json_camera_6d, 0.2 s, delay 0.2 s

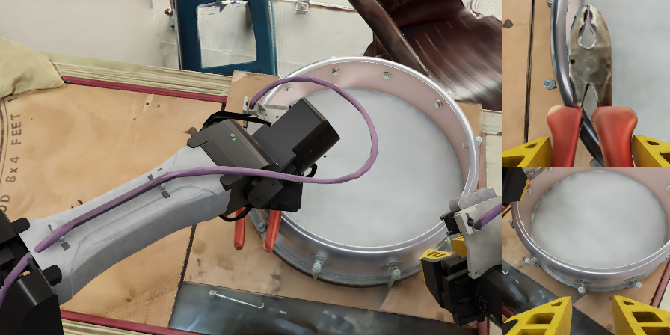R 225 99 696, -27 -28 92, 92 -35 17, 28. L 15 19 834, 5 2 100, 99 10 -6, 52. Camera 888, -3 -49 -87
{"right": {"position": [0.225, 0.099, 0.696], "rotation": [-0.271, -0.894, -0.357, 0.922, -0.348, 0.169], "gripper": 0.028}, "left": {"position": [0.015, 0.019, 0.834], "rotation": [0.099, -0.995, 0.012, 0.994, 0.099, -0.056], "gripper": 0.052}}

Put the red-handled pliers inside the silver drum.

{"right": {"position": [0.225, 0.099, 0.696], "rotation": [-0.271, -0.894, -0.357, 0.922, -0.347, 0.168], "gripper": 0.027}, "left": {"position": [0.142, -0.014, 0.810], "rotation": [0.479, -0.860, -0.175, 0.788, 0.509, -0.347], "gripper": 0.041}}
